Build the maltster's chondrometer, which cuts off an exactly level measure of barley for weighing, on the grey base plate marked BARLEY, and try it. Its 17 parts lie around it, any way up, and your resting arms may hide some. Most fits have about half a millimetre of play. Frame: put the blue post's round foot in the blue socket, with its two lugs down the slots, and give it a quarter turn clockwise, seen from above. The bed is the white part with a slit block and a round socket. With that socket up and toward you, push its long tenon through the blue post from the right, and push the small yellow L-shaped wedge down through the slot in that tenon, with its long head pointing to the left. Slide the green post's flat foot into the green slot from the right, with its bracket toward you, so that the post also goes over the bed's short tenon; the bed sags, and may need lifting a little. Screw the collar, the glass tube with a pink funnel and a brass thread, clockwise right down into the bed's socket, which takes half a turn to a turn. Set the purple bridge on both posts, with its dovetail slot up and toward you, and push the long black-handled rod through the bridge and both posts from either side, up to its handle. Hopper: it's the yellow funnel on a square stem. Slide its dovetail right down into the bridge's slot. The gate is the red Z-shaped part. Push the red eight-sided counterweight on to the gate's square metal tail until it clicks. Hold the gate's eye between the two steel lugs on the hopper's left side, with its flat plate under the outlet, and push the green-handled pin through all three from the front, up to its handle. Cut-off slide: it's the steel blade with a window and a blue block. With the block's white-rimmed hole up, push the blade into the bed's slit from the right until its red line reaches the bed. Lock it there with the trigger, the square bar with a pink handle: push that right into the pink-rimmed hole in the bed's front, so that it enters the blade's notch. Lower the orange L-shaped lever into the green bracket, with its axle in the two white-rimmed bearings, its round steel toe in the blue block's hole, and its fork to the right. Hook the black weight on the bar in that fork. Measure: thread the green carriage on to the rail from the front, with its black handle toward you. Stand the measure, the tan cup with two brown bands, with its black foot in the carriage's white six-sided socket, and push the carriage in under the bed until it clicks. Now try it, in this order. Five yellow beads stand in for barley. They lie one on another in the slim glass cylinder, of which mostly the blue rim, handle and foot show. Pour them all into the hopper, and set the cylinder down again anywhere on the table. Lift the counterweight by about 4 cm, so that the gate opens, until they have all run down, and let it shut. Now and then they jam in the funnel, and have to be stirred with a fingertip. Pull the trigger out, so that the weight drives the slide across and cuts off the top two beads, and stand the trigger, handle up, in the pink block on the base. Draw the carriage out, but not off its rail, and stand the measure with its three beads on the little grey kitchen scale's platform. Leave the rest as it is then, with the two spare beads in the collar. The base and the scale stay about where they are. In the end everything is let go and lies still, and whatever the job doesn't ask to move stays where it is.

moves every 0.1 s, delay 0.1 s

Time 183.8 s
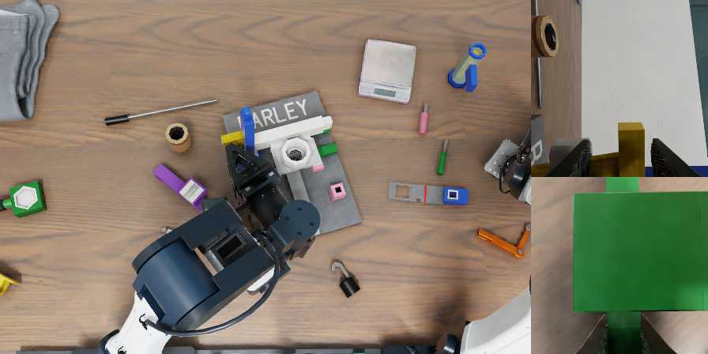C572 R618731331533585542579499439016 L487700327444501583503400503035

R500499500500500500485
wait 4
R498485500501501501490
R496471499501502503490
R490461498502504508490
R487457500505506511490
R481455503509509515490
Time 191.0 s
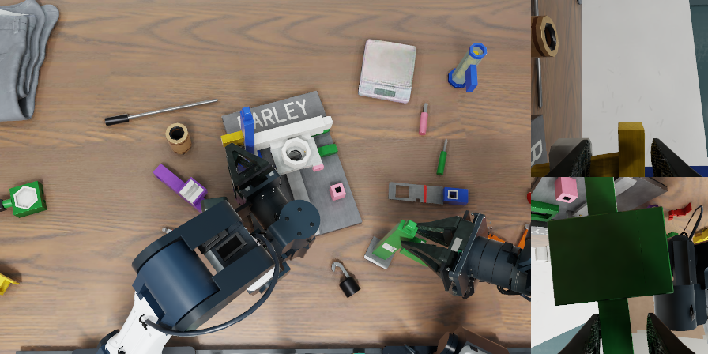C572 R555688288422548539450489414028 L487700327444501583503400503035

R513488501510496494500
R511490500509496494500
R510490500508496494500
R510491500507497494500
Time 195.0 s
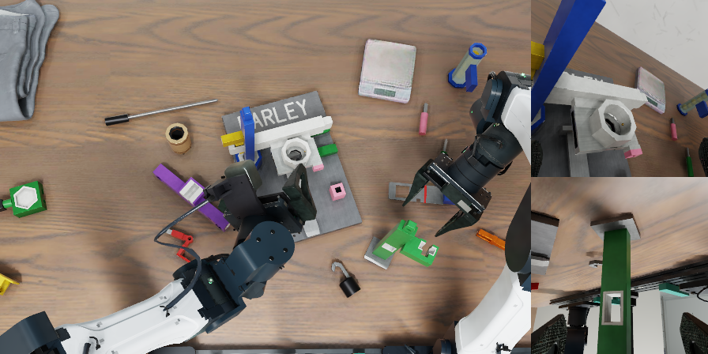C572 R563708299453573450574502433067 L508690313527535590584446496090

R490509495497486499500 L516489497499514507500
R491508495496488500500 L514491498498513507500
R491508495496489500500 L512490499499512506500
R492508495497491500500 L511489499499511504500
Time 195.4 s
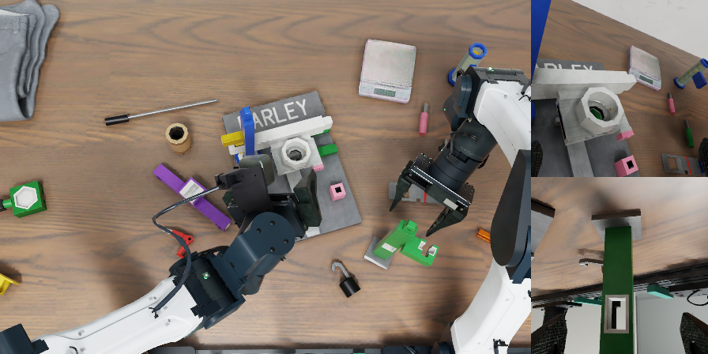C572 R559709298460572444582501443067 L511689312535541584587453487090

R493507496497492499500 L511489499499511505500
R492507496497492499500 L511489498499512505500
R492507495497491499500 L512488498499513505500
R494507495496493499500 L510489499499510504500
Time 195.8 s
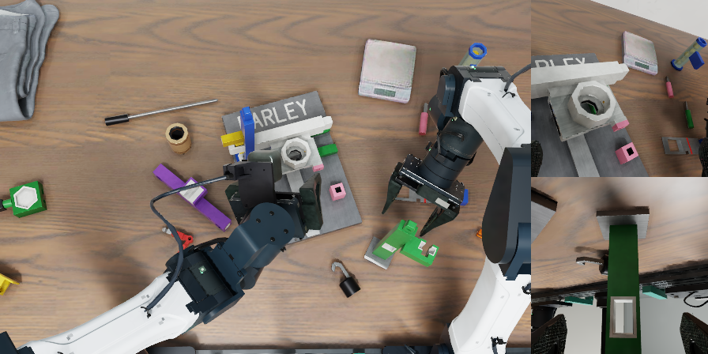C572 R556709297464572441586501449067 L513688310540547579589460478090

R497506496497495499500 L509490500500507501500
R499506497497497499500 L507492501501504499500
R500505496497498499500 L505493502
R499505496497498499500 L504493503
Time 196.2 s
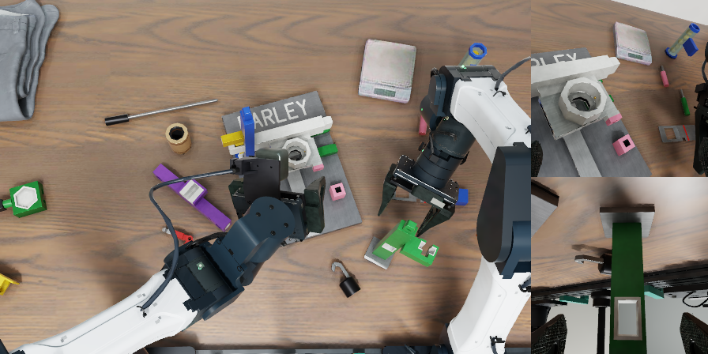C572 R556709297465572440587501451067 L514688310543548577589461475090

R499505496497498499500 L503493503
R499505497497498499500 L502494503
R500503498 L502497502
R501501498 L501498501
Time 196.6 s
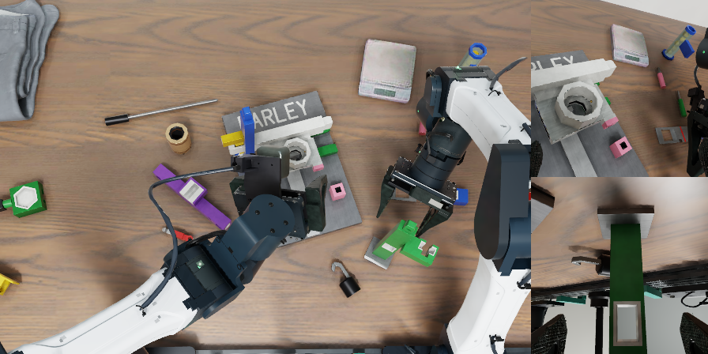C572 R555711297467571437588499452067 L514686310544547577588461474090

R500500499
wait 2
R497506494
R494513488
R493517483
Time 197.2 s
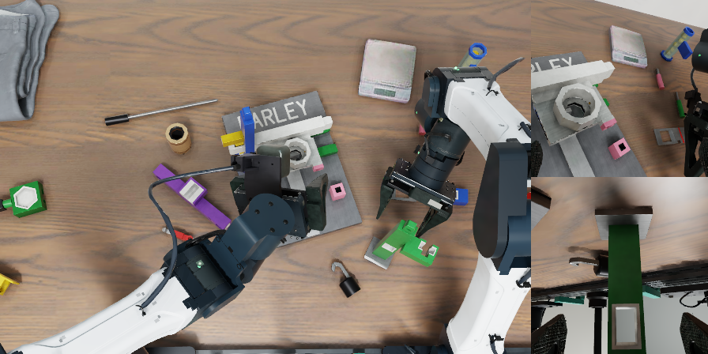C572 R555714295468571437589499454067 L515686311544547577588460474090

R493514482
R494508488
R494505491501503500500
R494504492501504500500
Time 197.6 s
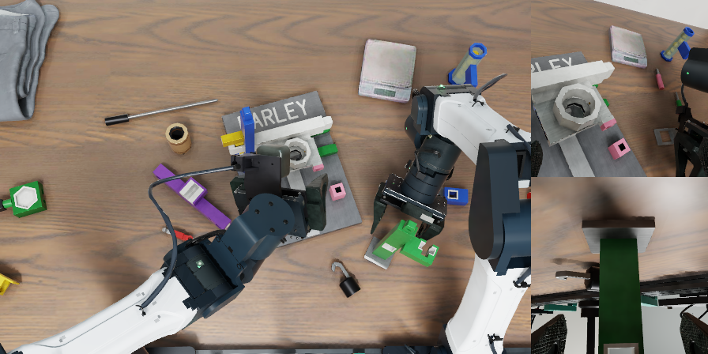C572 R554718292469570435590498455067 L515686311544547577588460474090

R494504491501504500500
R493502492501503501500
R493502493502503501500
R494501495502503501500
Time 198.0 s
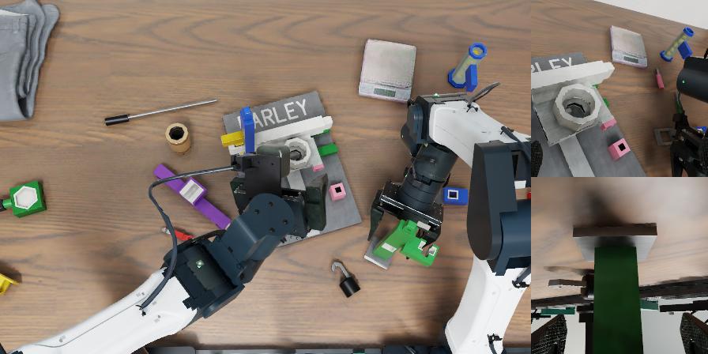C572 R553720289470569435590497456067 L515686311544547577588460474090

R494500495502504501500
R495499496502504501500
R495498496502504500500
R496497498502503500500
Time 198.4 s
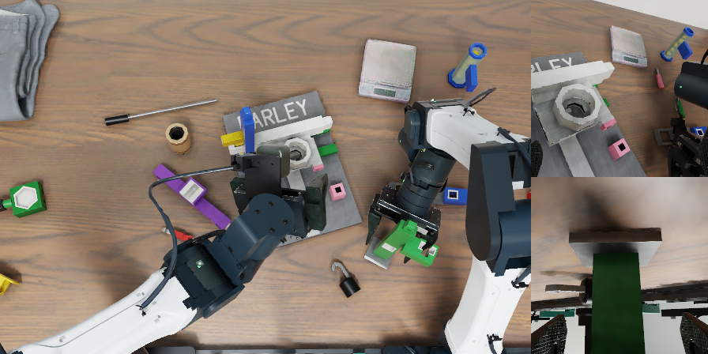C572 R552721288469569435589497455067 L515686311544547577588460474090

R496496499502503500500
R496496499503503501500
R496496499503503501500
R496496499502503501500
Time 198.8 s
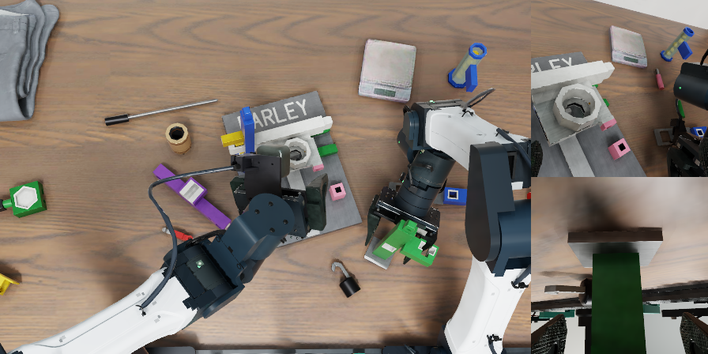C572 R552721288469570435589498455067 L515686311544547577588460474090

R497496500502503501500
R498498499
R499500500
hold
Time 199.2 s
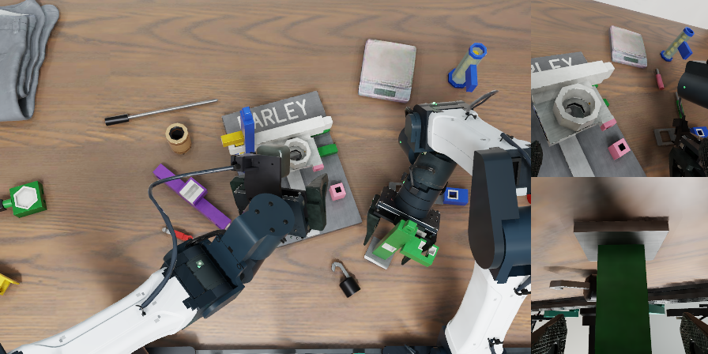C572 R551720288467570437588499453067 L515686311544547577588460474090

hold
hold
hold
R501500500499500500460
R501500500499500500460
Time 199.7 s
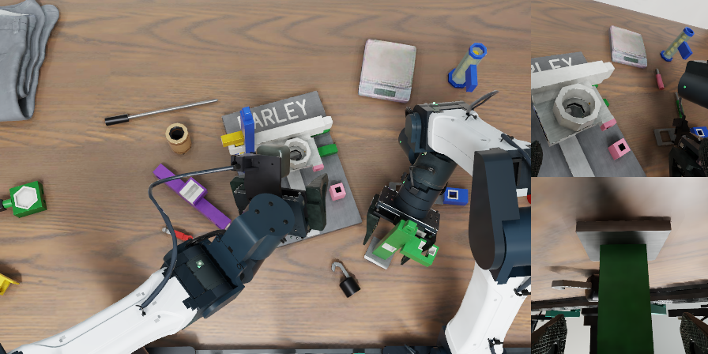C572 R551720288467571437588499452046 L515686311544547577588460474090

R501500500500500500460
R501500500500500500472
R501500500499500500475
R500500500500499500475
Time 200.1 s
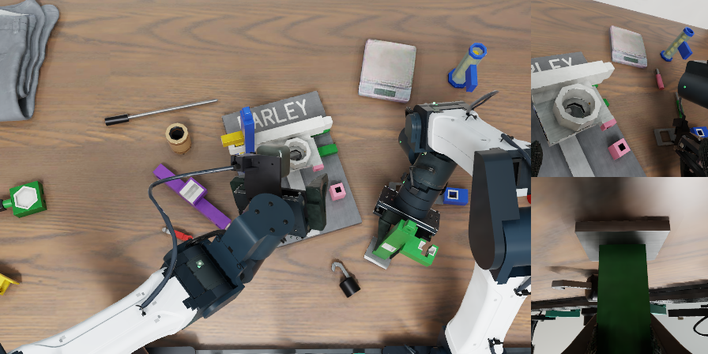C572 R551720288467571437588499452026 L515686311544547577588460474090

R500500500500499500475
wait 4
R501487504500502499490 L501501499
R501474509501504499490 L501501498
R500468523503509499490 L501501498
R498468538508513498490 L501501498
R496475546508518498490
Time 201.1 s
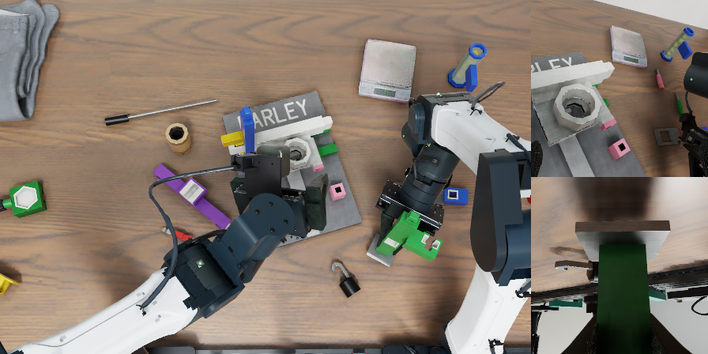C572 R552713292465571438586498449026 L515686311544547577588460474090

R494480547507520499490
R494484540504519500490
R493489540501519500490
R492494542499520501490
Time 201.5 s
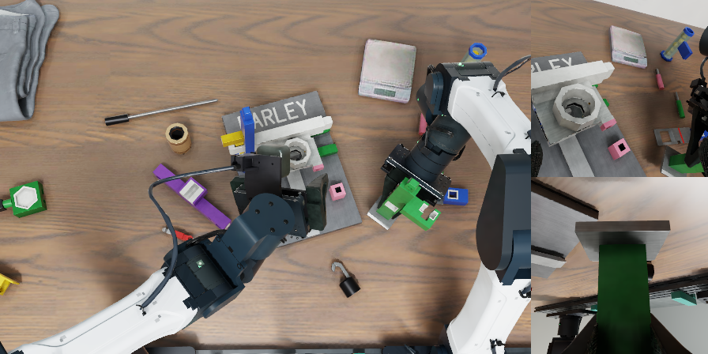C572 R551708307457577453575501434026 L515686311544547577588460474090

R491497544499520501490
R491499544499520502490
R491501547499520502490
R491504548499520503490
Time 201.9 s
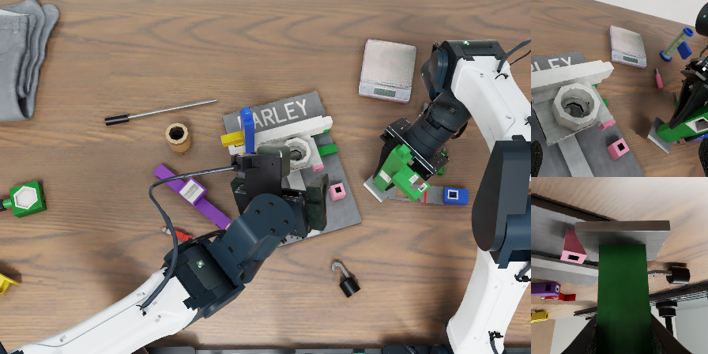C572 R549708318451577460564501423026 L515686310544547577588460474090

R491507549498520504490
R491508548497520504490
R491509545497519505490
R491510543497519505490
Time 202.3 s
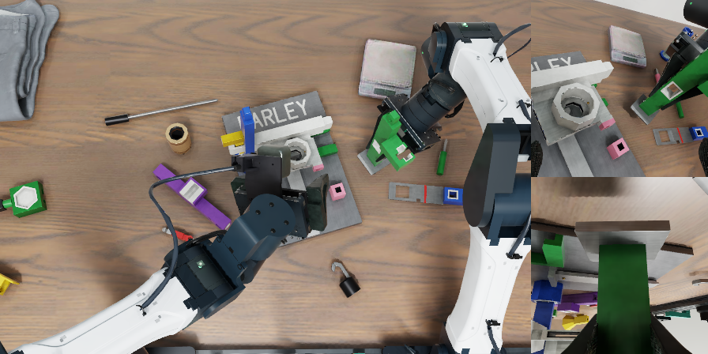C572 R547712333444576468551501414026 L515686310544547577588460474090

R491510540497518505490
R492509534497516505490
R490508527496513505490
R488506523496511506490
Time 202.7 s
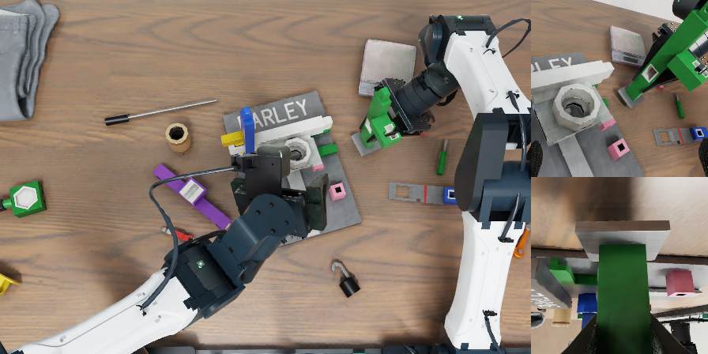C572 R546716342439574474538499408026 L515686310544547577588460474090

R488505520498510505490
R486503515499508505490
R486500510499506504490
R485499506498504504490
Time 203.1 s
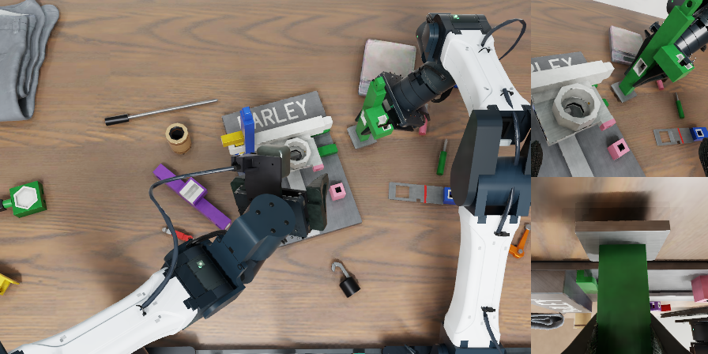C572 R544718346436573478531499405026 L515686310544547577588460474090

R486500504498503504490
R485500503499502504490
R485500502499502504490
R484500500499502504490
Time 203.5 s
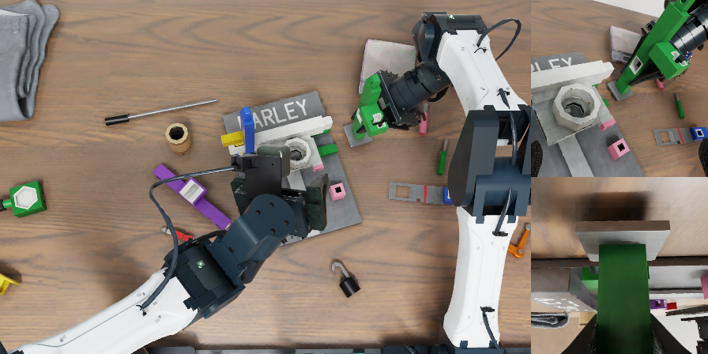C572 R542718347435573479530499405026 L515686310544547577588460474090

R486500499498502504490
R488498498498501503490
R491496500499501504490
R492496500500501503490
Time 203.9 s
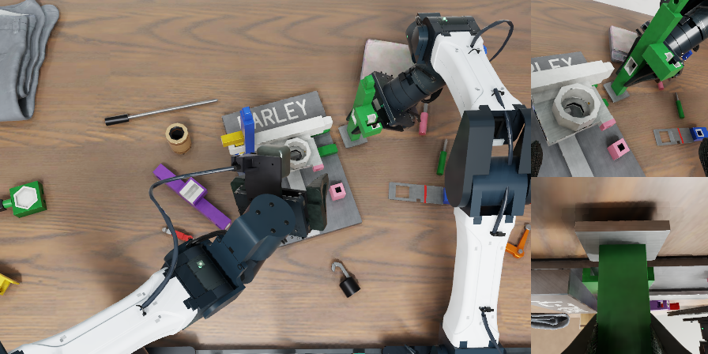C572 R540719346435573478530498405026 L515686310544547577588460474090

R493497500500501503490
R493497500499501503490
R493496500500501503490
R495496501
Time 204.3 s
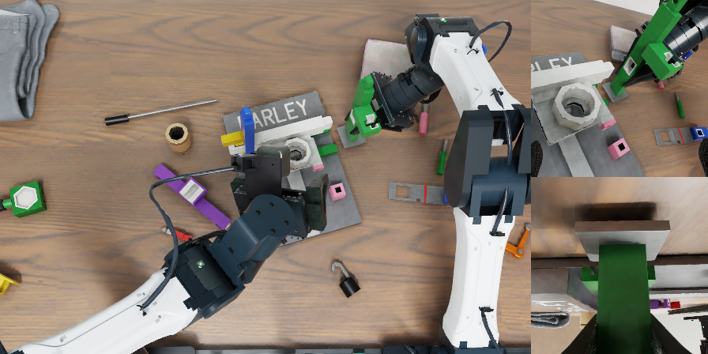C572 R539719346434572478529498404026 L515686310544547577588460474090

R497497500
R499497500
R500498501
R500497501
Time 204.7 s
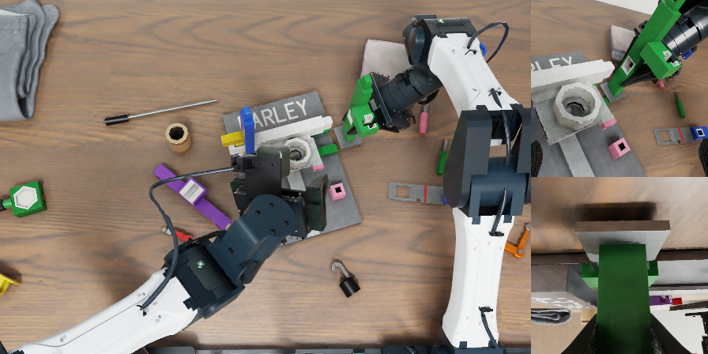C572 R538719346433571478529497404026 L515686310544547577588460474090

R501497501
R501497501
R500497501
R501498501
R501498501
R501498501
R500498501
R498498500
R496497499
R494498498500500501490
R492499497
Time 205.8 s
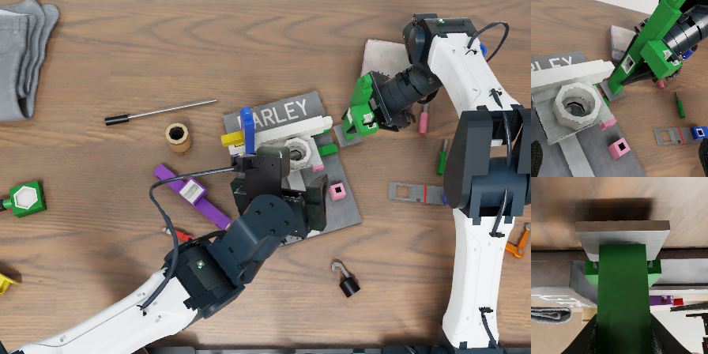C572 R538718346433571479529499404026 L515686310544547577588460474090

R494500497
R496500498
R498499499
hold
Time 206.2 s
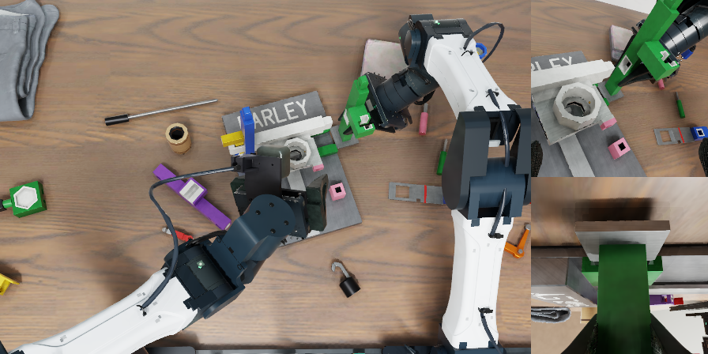C572 R537718346432570479529499404026 L515686310544547577588460474090

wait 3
R498499499
R497499498
R495500498
R494500498
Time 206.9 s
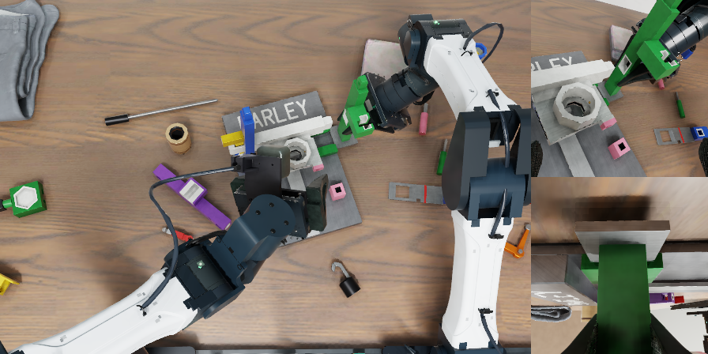C572 R536718346432570479529499404026 L515686310544547577588460474090

R496500499
R498500499
hold
hold
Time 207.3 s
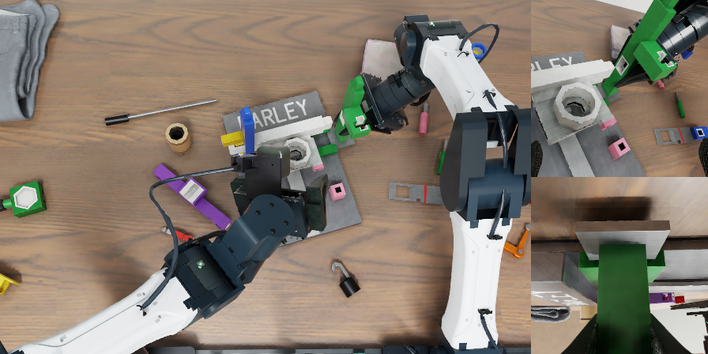C572 R534718345432570478529499404026 L515686310544547577588460474090

hold
R498500499499499501490
R497500499
R494500498
R491500498
R488500497
R488500496
R490500496
R492500497
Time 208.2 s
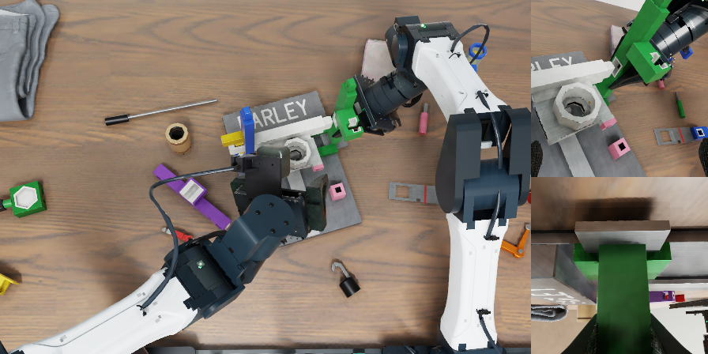C572 R531718344432570477530499405026 L515686310544547577588460474090

R492500497
R491500497
R491500497
R488500496
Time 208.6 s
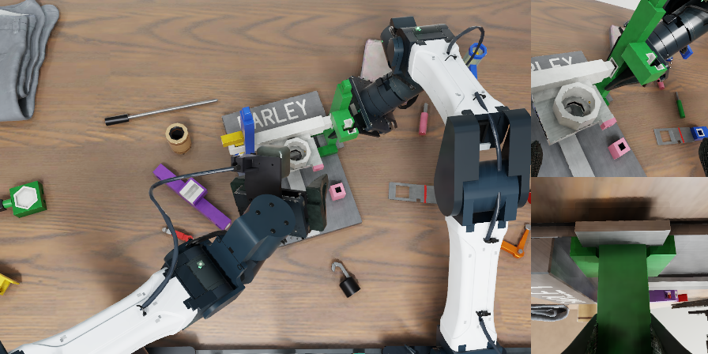C572 R530718344432570478529498404026 L515686310544547577588460474090

R488500496
R485500495
R483500494
R482500493
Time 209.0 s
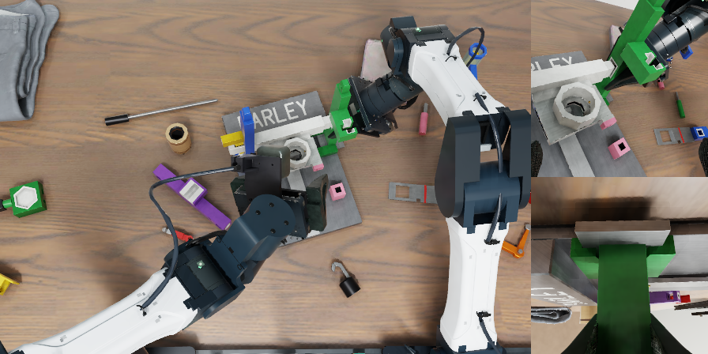C572 R529718344433571479528498404026 L515686310544547577588460474090

R483500493499498503490
R490499496
R497499499
R497499499
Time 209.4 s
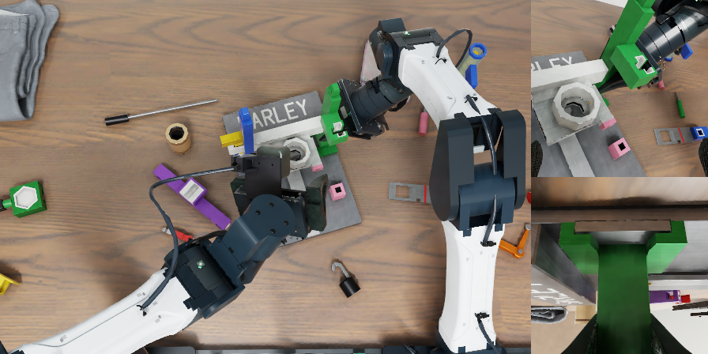C572 R526718343433571478529499404026 L515686310544547577588460474090

R497499499
R498499499
R498499499
R498499499
R498499499
R498499499
R498499499
R498499499
R498499499
R498499499499500501524
R498499499499500501524
R499500500499500500519
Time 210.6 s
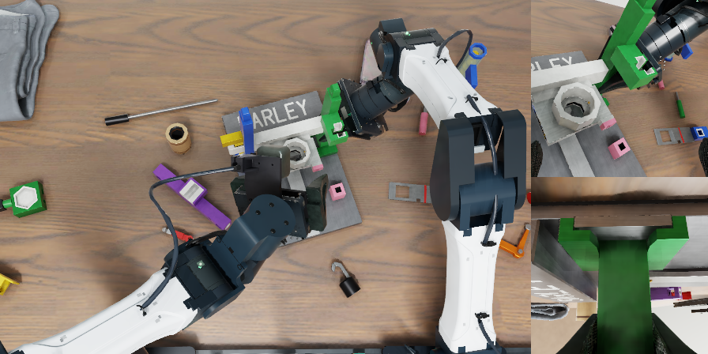C572 R523716342428566478529499404048 L515686310544547577588460474090

R506507501501499494500
R509509502501499492500
R510509502502499492500
R514504505502500493500
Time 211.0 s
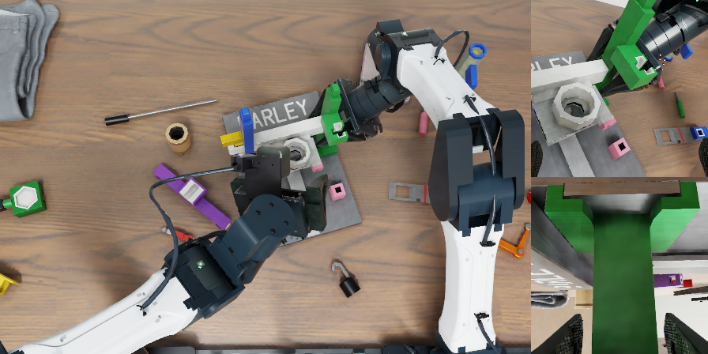C572 R523716342428566477529498404048 L515686310544547577588460474090

R518499507502500495500
R526485510502500496500
R534476515504500498500
R528484516505500498500
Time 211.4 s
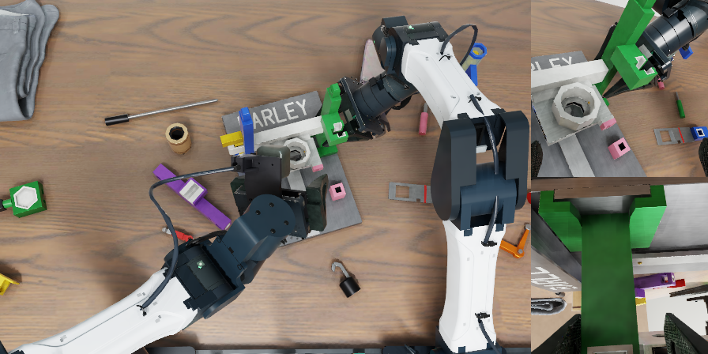C572 R528711342430567475528494404048 L515686310544547577588460474090

R517498512505499498500
R508507505503498498500
R503509502
R503509502
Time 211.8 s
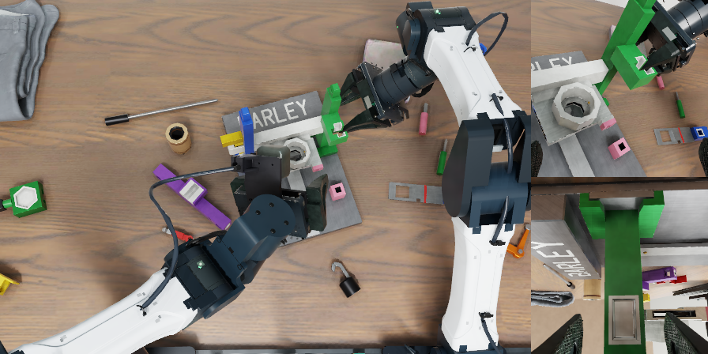C572 R533708345430568479528499404048 L515686310544547577588460474090

R503509502
R503508502
R502508501
R501508500
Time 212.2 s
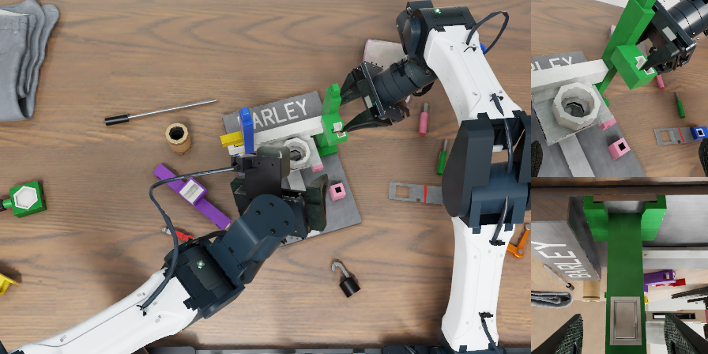C572 R533708345431569479529500404048 L515686310544547577588460474090

R501506500
R501503500
hold
hold
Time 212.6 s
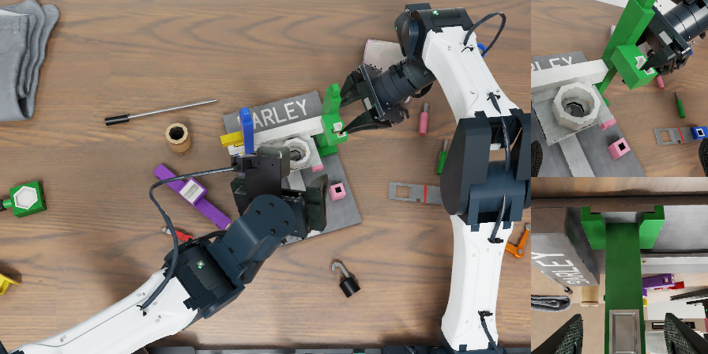C572 R533710345431569478529499404048 L515686310544547577588460474090

hold
R513499493505499497534 L494500495506502503500
R526499486509498494534 L488500489511503506500
R534497480512497492515 L483500485513504508500
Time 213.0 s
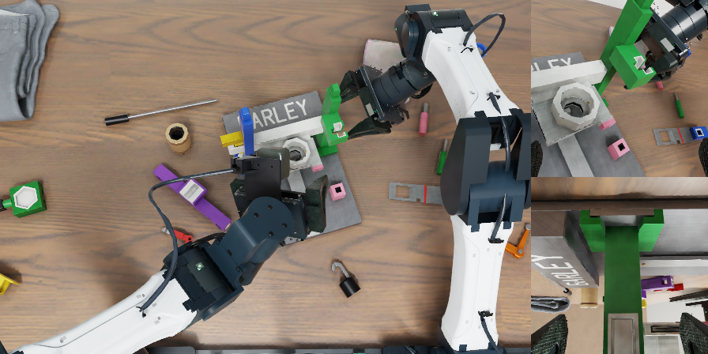C572 R536713342434572479530500405081 L513687308545543578588463469090

R540487479516497490500 L481498486515503509500
R541485479518497489500 L480497486516503510500
R540487476517496489500 L479500486515503511500
R541492475515496488500 L480500487515502511500
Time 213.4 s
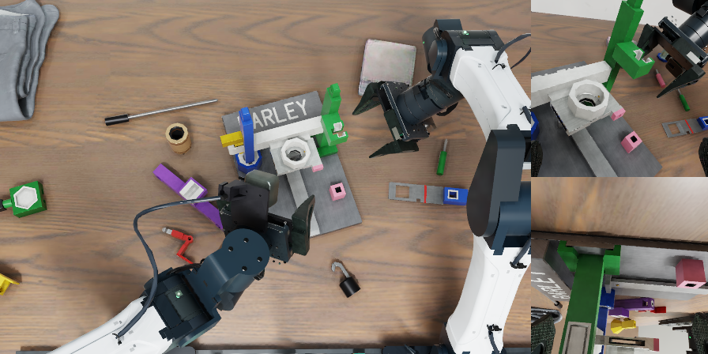C572 R547711337440579489532511406081 L508687303546535581588473461090

R542494474514496487500 L481500488515502511500
R541495475514497486500 L482500489514501511500
R542494475514497485500 L483500490512501510500
R542495474513497485500 L485500492511500509500
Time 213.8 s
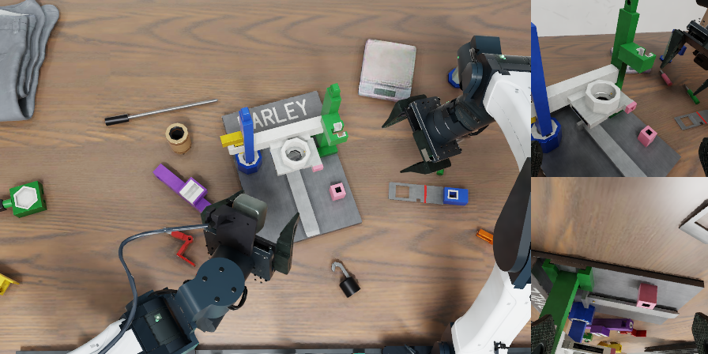C572 R560710330450587499536519409081 L503686298547527584588486455090

R543496473512497484500 L486500492510500508500
R530497480509498488500 L491501496507500506500
R530497480508498487500 L492501497506500505500
R532498478508498486500 L492502497505500505500
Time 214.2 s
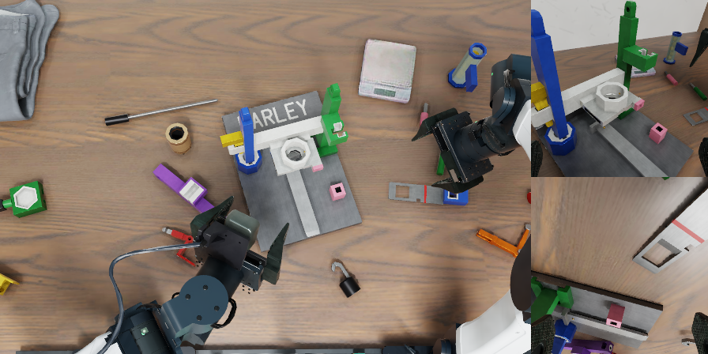C572 R570709325461592507540524411081 L500686296546522586588495454090

R540497473508499484500 L491502495505500505500
R530497480507499487500 L494501496504500504500
R530497480506499487500 L496503498502499504500
R533499477506500485500 L497505500501499504500
